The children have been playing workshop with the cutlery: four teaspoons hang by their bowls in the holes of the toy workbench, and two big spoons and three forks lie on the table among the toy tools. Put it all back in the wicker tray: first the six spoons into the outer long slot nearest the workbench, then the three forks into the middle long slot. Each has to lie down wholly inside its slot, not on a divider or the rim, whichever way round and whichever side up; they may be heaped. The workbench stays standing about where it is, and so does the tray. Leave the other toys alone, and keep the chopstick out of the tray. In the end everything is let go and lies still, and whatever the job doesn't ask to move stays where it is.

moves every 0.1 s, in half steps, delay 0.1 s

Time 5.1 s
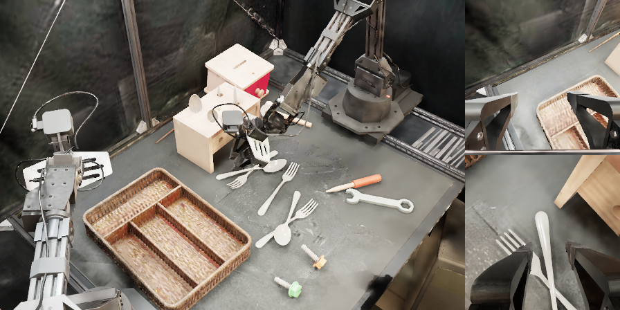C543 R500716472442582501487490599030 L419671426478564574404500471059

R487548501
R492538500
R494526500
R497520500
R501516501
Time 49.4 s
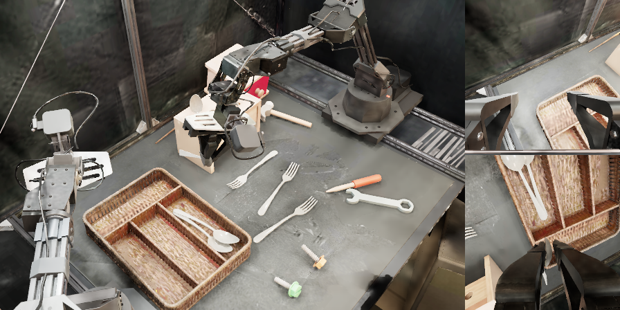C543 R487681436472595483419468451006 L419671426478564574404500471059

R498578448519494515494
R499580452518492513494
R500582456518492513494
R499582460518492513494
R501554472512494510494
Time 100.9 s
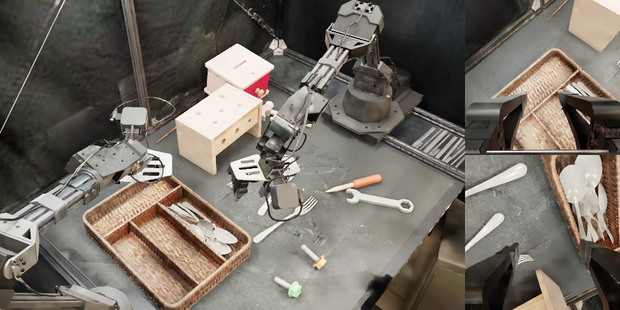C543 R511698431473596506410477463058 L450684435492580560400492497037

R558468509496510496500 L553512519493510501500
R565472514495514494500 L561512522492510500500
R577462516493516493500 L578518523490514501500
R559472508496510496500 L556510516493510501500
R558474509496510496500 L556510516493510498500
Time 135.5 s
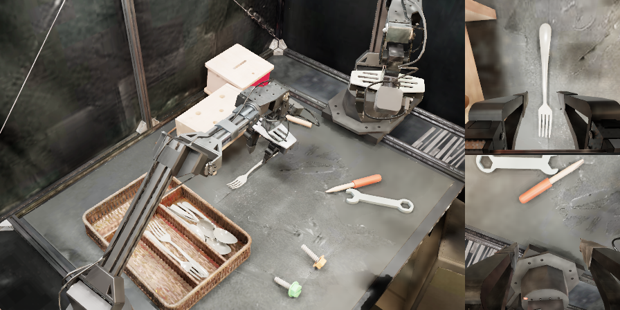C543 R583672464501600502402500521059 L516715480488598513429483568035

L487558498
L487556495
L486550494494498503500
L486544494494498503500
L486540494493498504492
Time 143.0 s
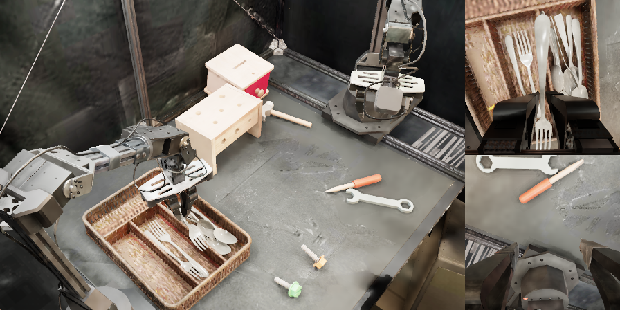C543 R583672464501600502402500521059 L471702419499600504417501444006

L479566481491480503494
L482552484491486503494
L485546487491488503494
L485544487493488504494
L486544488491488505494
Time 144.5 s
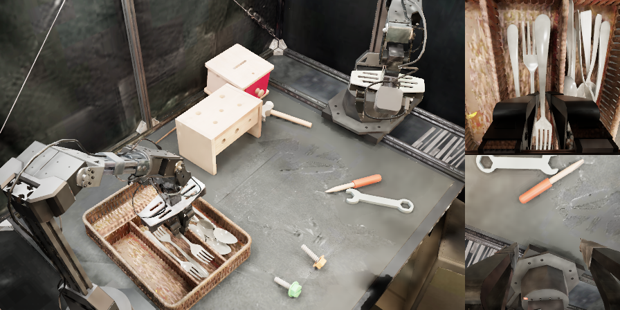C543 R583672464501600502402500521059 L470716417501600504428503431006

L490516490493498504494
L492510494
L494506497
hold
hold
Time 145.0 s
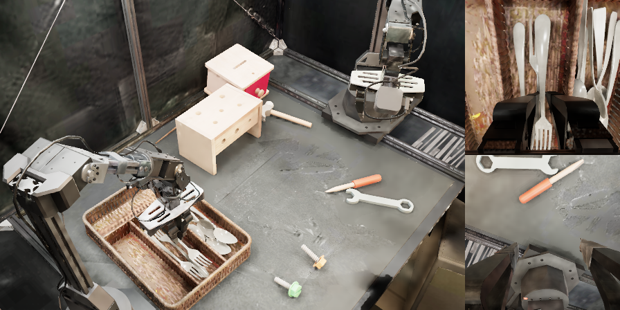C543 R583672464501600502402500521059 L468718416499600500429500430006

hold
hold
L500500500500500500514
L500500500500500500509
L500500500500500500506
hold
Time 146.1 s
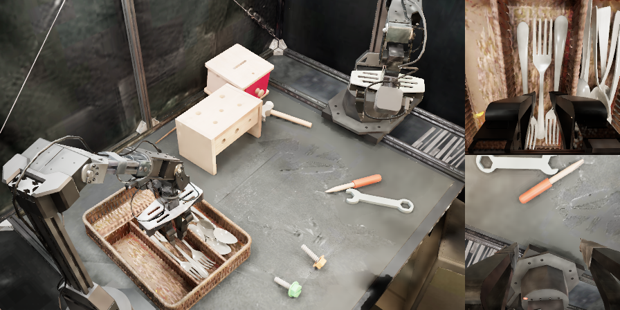C543 R583672464501600502402500521059 L468717415498600499429498430015

L479404503504508496500
L457416501504508496500
L443434498504508499500
L439450496504508499500
L435458492501508499500
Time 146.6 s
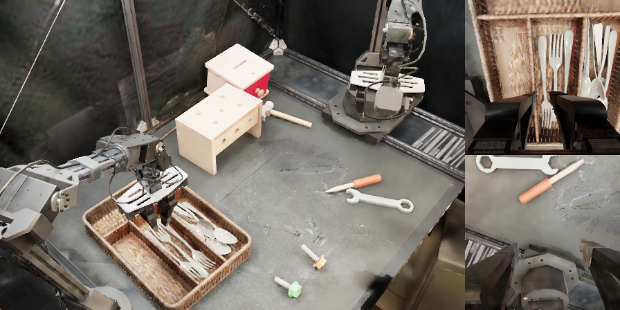C543 R583672464501600502402500521059 L459701413499600499425499434015

L431464488501506499500
L433468486500506500500
L456478491
L465482492500504500540
L470482495501506499540
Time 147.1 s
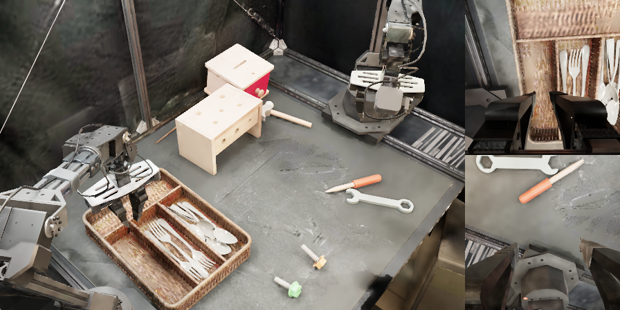C543 R583672464501600502402500521059 L446695410499600500423499437022

L469482496501504499531
L475484496501504499511
L480484499
L484486501
L487486504
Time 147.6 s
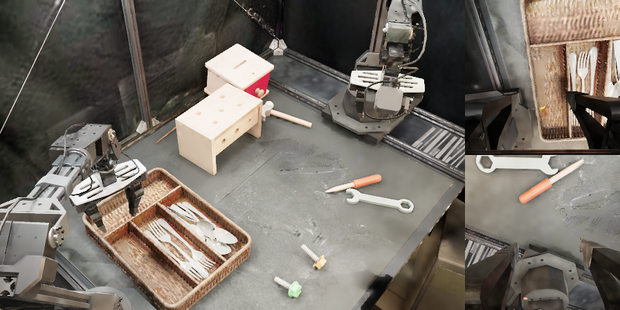C543 R583672464501600502402500521059 L440692408500600499421499439058

L488486505
L487484507503504500500
L488484508
L493486510
L497488511
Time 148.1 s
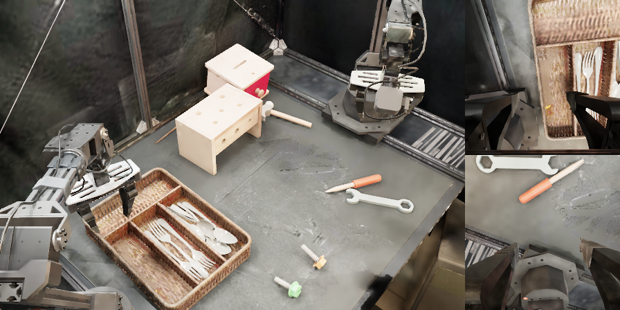C543 R583672464501600502402500521059 L438691407500600498420499440058

L499490514
L499490514
L498490513
L500492508
L500496506
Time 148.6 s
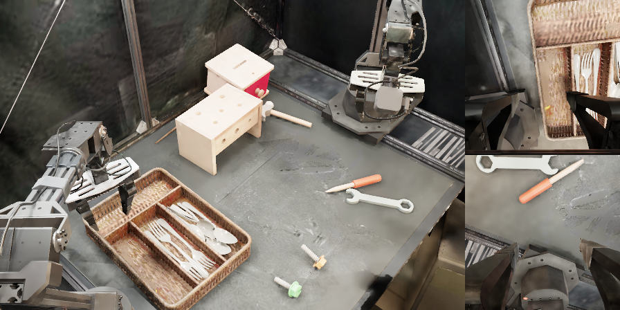C543 R583672464501600502402500521059 L437690408500600500420499440058

hold
hold
hold
hold
hold
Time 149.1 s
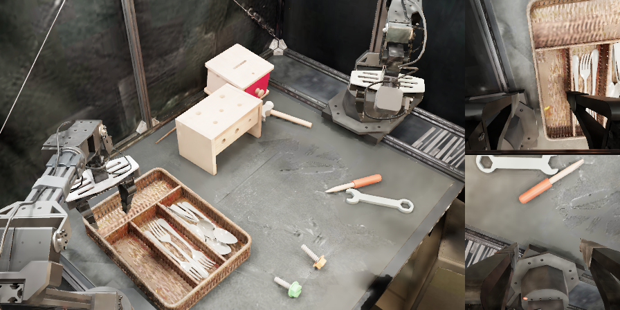C543 R583672464501600502402500521059 L437689408500600500420500440058

hold
hold
hold
hold
hold
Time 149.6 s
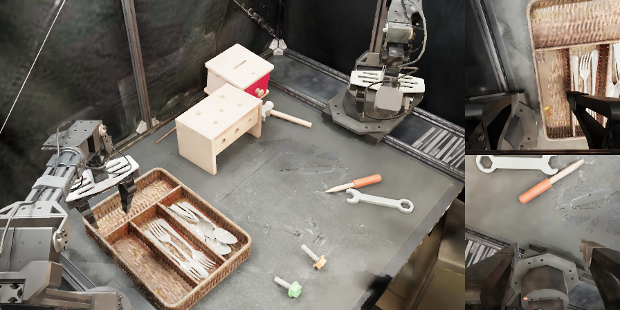C543 R583672464501600502402500521059 L437689408500600500420500440058

hold
hold
hold
hold
hold
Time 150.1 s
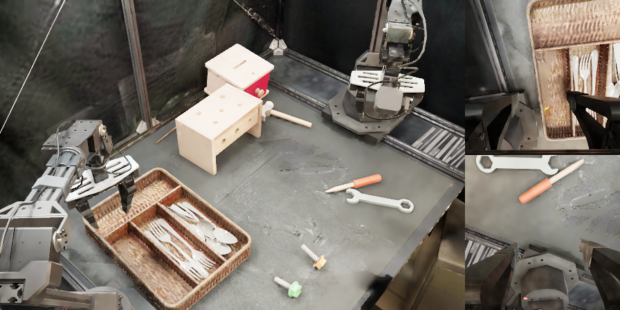C543 R583672464501600502402500521059 L437689408500600500420500440058

done
